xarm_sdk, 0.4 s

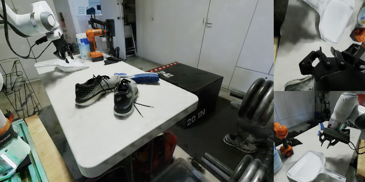R 439 395 103, 25 8 -96, 91 32 27, 45. Camera 134 -600 403, 58 63 -51, 73 -69 -3
arm.set_servo_cartesian([438.8, 395.5, 102.7, 164.6, 0.2, 109.2])
arm.set_gripper_position(426)

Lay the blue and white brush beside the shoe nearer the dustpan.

arm.set_servo_cartesian([511.8, 279.6, 104.4, 170.7, -0.2, 111.2])
arm.set_gripper_position(428)
